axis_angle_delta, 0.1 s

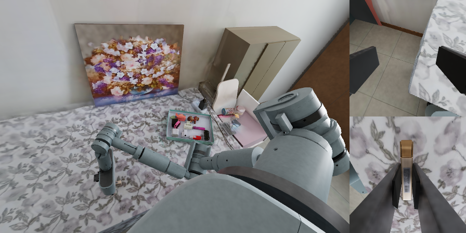R 410 -130 78, -1 1 -100, 85 -53 -1, 14. L 526 400 109, 69 0 -73, 0 -100 0, 88. Base. Head -48 52. Camera 106 -43 862, 37 -56 -74, -72 -67 15

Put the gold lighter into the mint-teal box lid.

right position: -0.1 -4.2 1.7; rotation: -0.08 -0.34 -0.94 1.1; gripper: 0.8
left position: 0.0 0.0 0.0; gripper: 8.7
base: 0.0 0.0 0.0
head: 0.1 0.0
